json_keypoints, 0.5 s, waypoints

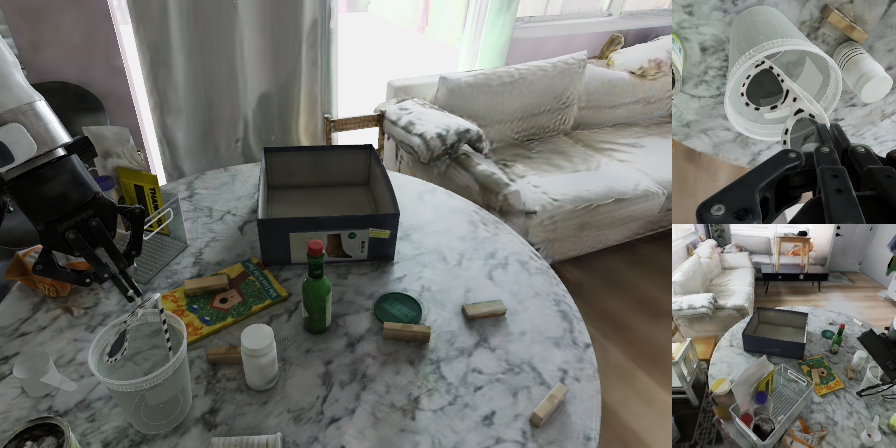R 417 -93 207, 9 -45 -89, 93 -28 24, 7. Camera 243 -503 576, 68 45 -58, 57 -82 2
{"arm": {"points": [406.2, -38.9, 313.4, 404.8, -89.5, 203.8, 429.7, -97.1, 210.3]}}

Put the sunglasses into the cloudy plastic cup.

{"arm": {"points": [403.3, -36.8, 260.6, 407.4, -87.0, 151.3, 425.9, -92.7, 156.4]}}
